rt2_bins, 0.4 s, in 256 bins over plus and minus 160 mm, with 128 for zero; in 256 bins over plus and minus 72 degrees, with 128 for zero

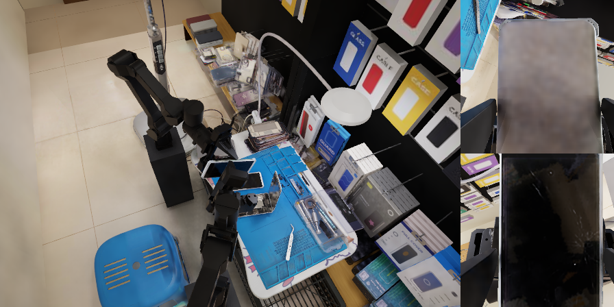R 140 -37 223, 35 93 -12, -35 1 -94, 73. L 162 -11 212, 38 -91 -17, 36 -2 93, 76. Camera -18 -472 975, 21 54 -82, 94 -35 1

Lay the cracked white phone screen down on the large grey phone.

0 128 128 129 129 128 128 66 127 127 127 128 128 128 69
